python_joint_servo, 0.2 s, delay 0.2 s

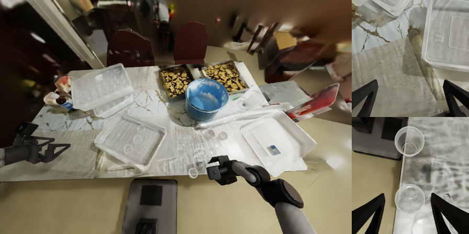R joints 6 79 -6 -86 5 -37 -74, 361 -413 74, -10 46 -88, 98 20 -1, 61. L joints 15 39 24 -146 31 89 -18, 452 285 187, 51 -14 -85, -26 -97 0, 89. Torso joints 669. Base. Camera 371 -246 621, 45 3 -89, 3 -100 -2
right.servo_j([0.106, 1.379, -0.096, -1.501, 0.089, -0.641, -1.296])
right.gripper.move(0.061)
left.servo_j([0.261, 0.682, 0.417, -2.551, 0.532, 1.555, -0.323])
left.gripper.move(0.089)
torso.move(0.669)
base.move(0.000, 0.000, 0.000)

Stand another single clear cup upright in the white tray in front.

right.servo_j([0.109, 1.364, -0.091, -1.494, 0.079, -0.646, -1.303])
right.gripper.move(0.062)
left.gripper.move(0.090)
